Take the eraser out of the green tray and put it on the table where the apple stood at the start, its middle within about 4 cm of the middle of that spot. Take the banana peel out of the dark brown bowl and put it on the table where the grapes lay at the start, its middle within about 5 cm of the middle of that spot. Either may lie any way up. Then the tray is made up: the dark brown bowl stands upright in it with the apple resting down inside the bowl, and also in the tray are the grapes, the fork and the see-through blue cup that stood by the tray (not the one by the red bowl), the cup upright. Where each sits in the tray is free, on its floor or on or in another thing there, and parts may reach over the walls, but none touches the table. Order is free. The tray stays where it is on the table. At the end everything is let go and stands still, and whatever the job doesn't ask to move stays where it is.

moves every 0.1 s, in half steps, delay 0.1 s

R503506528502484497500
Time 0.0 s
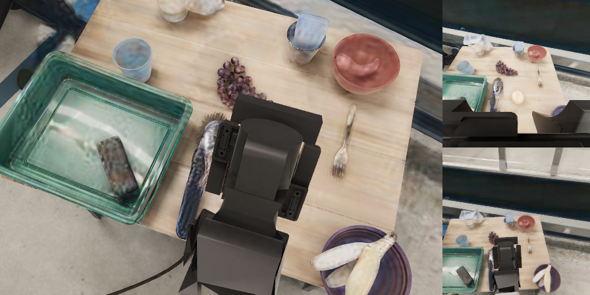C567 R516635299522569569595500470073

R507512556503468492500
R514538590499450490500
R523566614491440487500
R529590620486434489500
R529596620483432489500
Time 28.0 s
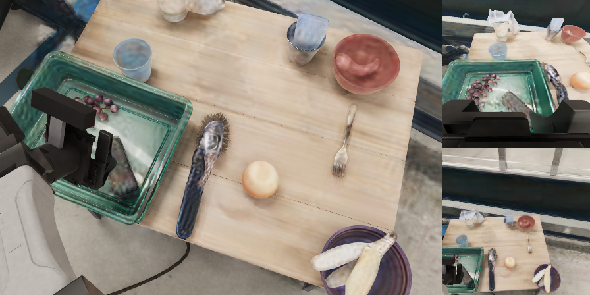C567 R451665316535569564589496455061

R638442457525510502514
R638448454523508501514
R634454452520506498508
R632458451517502499500
R629462453517500499500
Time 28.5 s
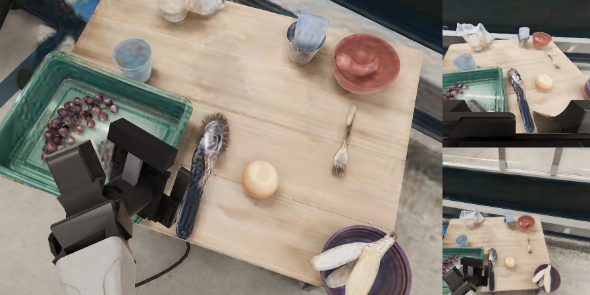C567 R483659302544564564584497446075

R627464452517498499500
R623464455517494499500
R621464458518492497500
R622462461519490496500
R622462464519488493500
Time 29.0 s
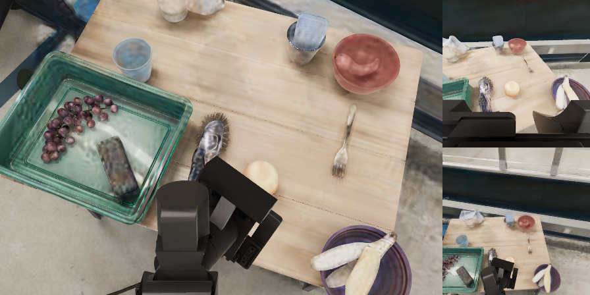C567 R514654289550560562578500437075

R626460466520490491500
R629460468519490488500
R635464467517492487500
R638466464517496487500
R622478471514498490500
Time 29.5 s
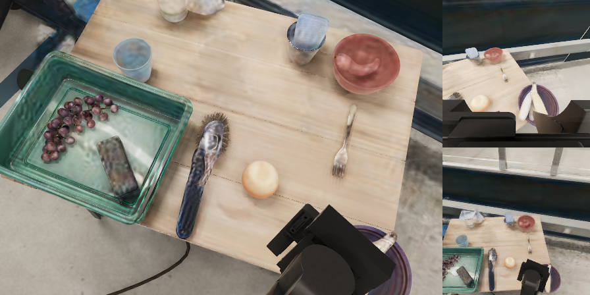C567 R545651274559556559569503428075

R607478477512500489500
R565482498511498490500
R535492508508496491500
R518488516508496491500
R514484516506496490500
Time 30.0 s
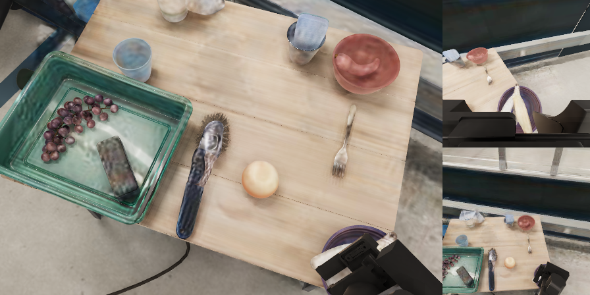C567 R559655267560558556565505424075

R513486513505498492500
R511486512505498492500
R511486512505498492500
R511486512505498492500
R511486512505498492500
R511486512505498492500
R511486512505498492500
R511486512505498492500
R510488511504498493500
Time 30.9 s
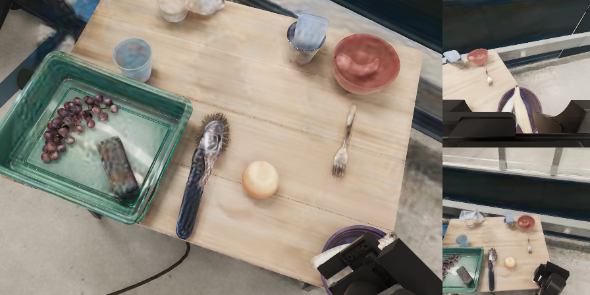C567 R560654267560556556566505425075

R506492506503498495500
R502496504
hold
hold
hold
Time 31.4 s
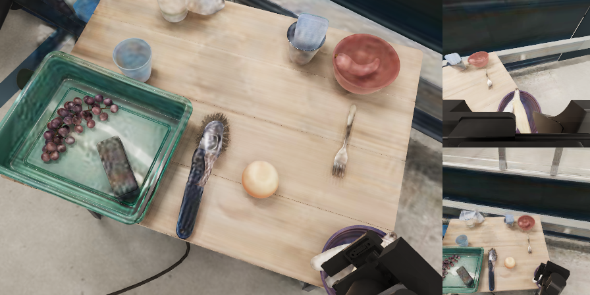C567 R561653268562554557566505425075

hold
R515506514501498498468
R529514525502500497468
R545528540502500497482
R553534550502498497500
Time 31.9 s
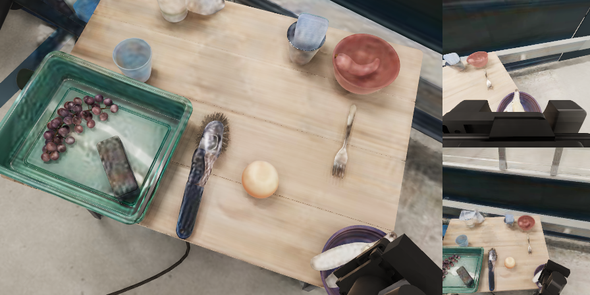C567 R564655270561554558566505425040

R557540555499498497500
R560538555499500497500
R560534552499502497500
R556530547499502497500
R542528531497504501500
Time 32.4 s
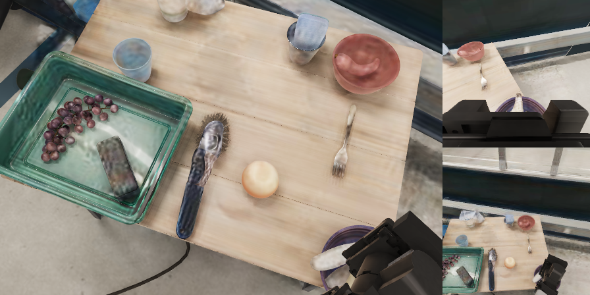C567 R571671279555561557569506428042

R527530517496504502500
R516522508495504504500
R513520506495504504500
R513506506
R513496506
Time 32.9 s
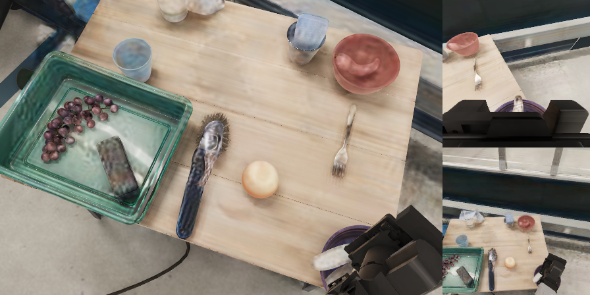C567 R573679281552565555569507428042

R511492505499504497460
R511492505499504497460
R507496500498504499470
R506498499497504501476
R506498499497504501476
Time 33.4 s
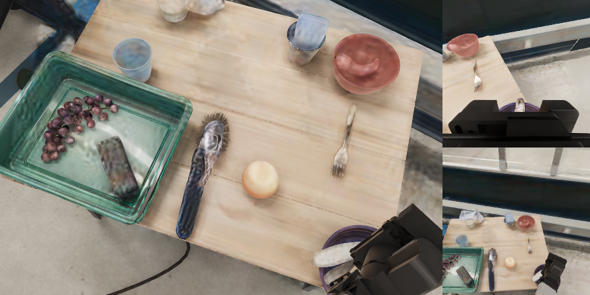C567 R574678281552565556569507428025

R506498499497504501477
R485528483490504512490
R462556467481506523490
R464556468481506523490
R464554468482506522490
R464554468482504522490
R464554468482504522490
R464554468482504522490
R464554468482506522490
R464554468482506522490
R464554468482504522490
R476502482491502511490
R486448496500500500490
R486406500502504497490
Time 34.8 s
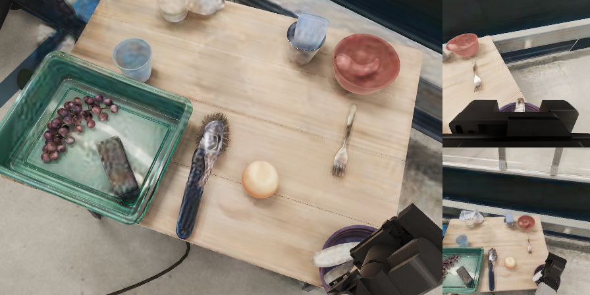C567 R574679281552565555569507427025

R487364506508506491490
R483348553515504484490
R475356593519502481490
R453416631516498489490
R437466645513496499490
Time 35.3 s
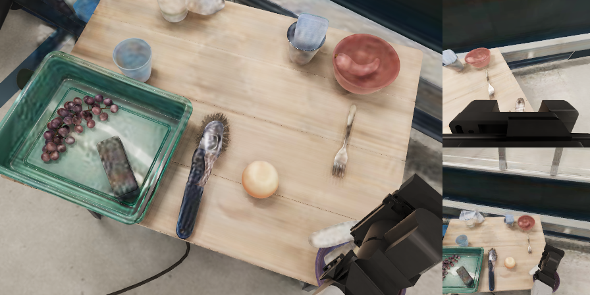C567 R569660291554559559571505430024

R435498644508496505490
R439508646507496507490
R442494648510496504490
R441478654513496501490
R439476653513494501490
